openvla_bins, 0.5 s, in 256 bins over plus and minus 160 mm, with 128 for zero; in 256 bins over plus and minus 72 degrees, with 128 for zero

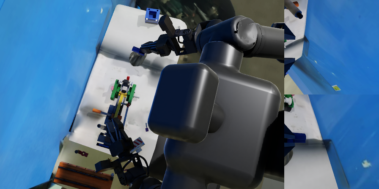R 11 -201 1092, -84 3 54, 32 -78 54, 7. L -113 111 966, -37 -88 30, 62 -48 -63, 34. Camera 1150, 0 -19 -98

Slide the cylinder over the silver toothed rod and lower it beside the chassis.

82 211 86 89 103 134 0 113 80 130 136 149 114 84
